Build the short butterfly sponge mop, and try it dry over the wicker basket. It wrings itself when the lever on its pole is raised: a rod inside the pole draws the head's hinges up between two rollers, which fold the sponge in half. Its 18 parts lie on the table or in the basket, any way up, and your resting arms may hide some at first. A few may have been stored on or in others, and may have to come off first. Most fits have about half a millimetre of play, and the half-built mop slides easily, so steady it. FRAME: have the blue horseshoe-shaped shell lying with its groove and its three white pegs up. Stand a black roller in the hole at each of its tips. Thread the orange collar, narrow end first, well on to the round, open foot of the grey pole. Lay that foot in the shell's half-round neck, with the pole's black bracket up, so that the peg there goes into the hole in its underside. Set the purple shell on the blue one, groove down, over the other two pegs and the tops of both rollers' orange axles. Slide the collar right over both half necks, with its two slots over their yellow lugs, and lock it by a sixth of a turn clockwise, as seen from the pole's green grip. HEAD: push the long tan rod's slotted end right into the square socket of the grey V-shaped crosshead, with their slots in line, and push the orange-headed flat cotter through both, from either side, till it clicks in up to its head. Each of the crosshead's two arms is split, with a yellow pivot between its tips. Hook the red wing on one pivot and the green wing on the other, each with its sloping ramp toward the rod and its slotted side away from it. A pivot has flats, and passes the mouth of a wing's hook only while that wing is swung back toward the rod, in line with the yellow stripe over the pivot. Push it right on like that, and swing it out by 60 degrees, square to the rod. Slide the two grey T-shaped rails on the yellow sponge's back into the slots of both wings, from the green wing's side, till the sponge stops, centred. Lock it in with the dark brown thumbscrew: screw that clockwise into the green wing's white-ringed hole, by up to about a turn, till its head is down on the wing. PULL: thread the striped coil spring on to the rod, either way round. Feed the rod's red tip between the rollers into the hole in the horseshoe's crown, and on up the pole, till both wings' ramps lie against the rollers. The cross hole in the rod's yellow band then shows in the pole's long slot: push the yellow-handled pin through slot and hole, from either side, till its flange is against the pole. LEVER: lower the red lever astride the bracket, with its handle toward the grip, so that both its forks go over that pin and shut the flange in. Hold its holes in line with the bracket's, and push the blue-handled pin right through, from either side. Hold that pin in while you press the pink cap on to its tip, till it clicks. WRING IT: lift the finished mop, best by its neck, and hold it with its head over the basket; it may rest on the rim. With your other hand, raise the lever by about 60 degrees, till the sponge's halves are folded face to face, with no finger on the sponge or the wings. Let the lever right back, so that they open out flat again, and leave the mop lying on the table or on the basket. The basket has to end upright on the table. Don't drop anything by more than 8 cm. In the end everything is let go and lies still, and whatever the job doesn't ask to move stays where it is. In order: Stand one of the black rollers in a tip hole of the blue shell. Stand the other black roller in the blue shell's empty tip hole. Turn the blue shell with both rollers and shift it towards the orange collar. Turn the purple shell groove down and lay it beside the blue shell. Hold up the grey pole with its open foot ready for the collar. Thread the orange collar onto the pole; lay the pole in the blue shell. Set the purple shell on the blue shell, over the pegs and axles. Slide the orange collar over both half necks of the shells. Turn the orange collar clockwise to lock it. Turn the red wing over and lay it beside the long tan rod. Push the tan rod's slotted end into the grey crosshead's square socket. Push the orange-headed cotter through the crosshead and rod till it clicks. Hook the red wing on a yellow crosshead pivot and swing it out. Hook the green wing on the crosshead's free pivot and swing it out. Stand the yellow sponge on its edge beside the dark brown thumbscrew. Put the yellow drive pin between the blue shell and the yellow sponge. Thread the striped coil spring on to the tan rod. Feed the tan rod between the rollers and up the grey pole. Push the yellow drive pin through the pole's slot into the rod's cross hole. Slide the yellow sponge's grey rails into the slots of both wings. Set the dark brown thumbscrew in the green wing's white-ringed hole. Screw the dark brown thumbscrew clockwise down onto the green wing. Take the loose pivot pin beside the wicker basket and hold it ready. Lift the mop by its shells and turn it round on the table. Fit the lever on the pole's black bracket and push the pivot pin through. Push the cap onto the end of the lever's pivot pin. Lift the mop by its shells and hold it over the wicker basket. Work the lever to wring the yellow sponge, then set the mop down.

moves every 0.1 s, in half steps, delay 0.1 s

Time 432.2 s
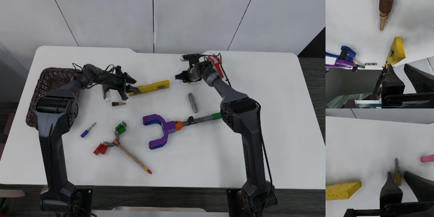C566 R537725390486591539598507519038 L473711371568570520472500596037

hold
hold
hold
hold
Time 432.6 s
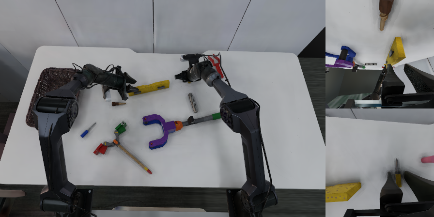C566 R537725391486591539598507519038 L473711371568570520472500596037

hold
hold
R502500500500500500462
R501500498500500500462
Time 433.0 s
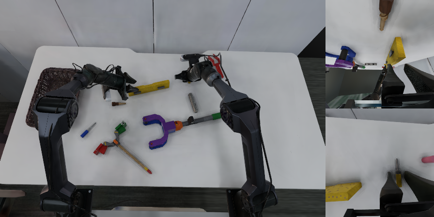C566 R537725391485591539598508519030 L473711371568570520472500596037

R501500498500500500478
R501500498500500500489
R501500498500500500489
R501500498500500500489
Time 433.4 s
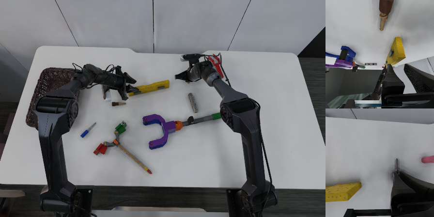C566 R537725391485591539598508519011 L473711371568570520472500596037

hold
hold
hold
hold
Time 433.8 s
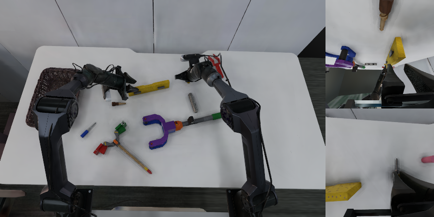C566 R537725391485591539598508519011 L473711371568570520472500596037

L488490485516518513500
L475482467532538527500
L467476459544554536500
L462474458550558541500
